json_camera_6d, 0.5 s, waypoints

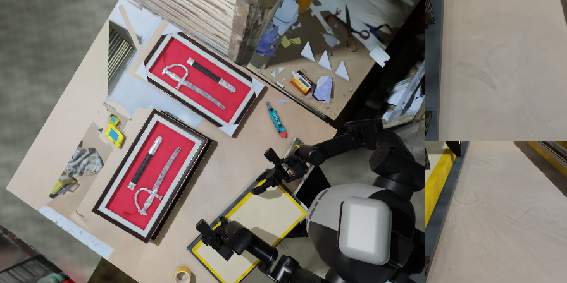R 196 222 1277, -64 43 63, 44 -47 76, 92. L -1 419 1304, -16 -9 98, 71 -70 5, 92. Camera 1343, 2 -4 -100
{"right": {"position": [0.196, 0.222, 1.277], "rotation": [-0.630, -0.769, -0.113, 0.439, -0.472, 0.764], "gripper": 0.092}, "left": {"position": [-0.001, 0.419, 1.304], "rotation": [-0.685, -0.706, -0.180, 0.710, -0.702, 0.054], "gripper": 0.092}}

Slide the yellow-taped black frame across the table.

{"right": {"position": [0.265, 0.269, 1.278], "rotation": [-0.666, -0.746, -0.003, 0.474, -0.426, 0.771], "gripper": 0.092}, "left": {"position": [0.046, 0.439, 1.307], "rotation": [-0.631, -0.758, -0.168, 0.763, -0.645, 0.044], "gripper": 0.092}}
